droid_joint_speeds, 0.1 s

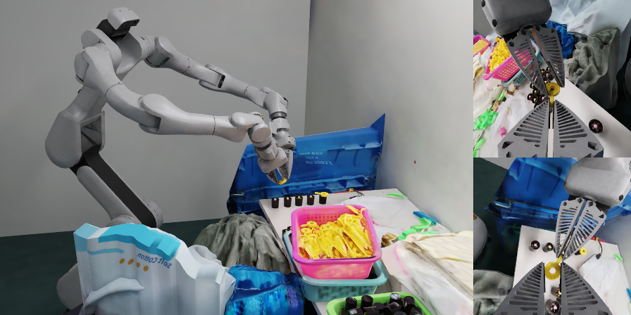R joints 12 -24 -75 -63 1 10 54, 598 98 160, 10 62 -78, 77 45 46, 29. L joints 11 55 50 -78 -4 -16 -51, 605 142 156, 32 -65 -69, -86 11 -50, 6. Camera 1068 -1665 907, -32 88 -34, 94 34 0

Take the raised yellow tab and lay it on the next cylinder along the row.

[0.00, 0.00, 0.00, 0.00, 0.00, 0.01, 0.01, 0.82, 0.00, 0.00, 0.00, 0.00, 0.01, -0.02, 0.01, 1.00]
